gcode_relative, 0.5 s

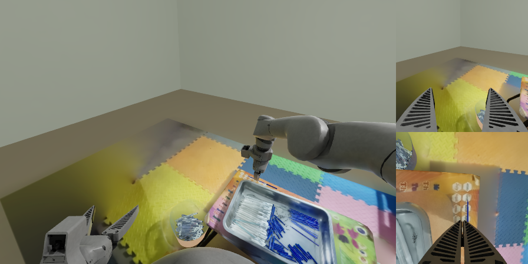R 661 -300 27, 15 -12 -98, 80 -57 20, 2. L 336 271 231, 93 3 -35, 3 -100 -1, 119. Base. Camera 35 25 677, 87 0 -50, 0 -100 1

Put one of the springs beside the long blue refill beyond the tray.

T1 G91 G1 X-2.0 Y2.1 Z-5.6 A0.4 B0.2 C-0.1 S8.5
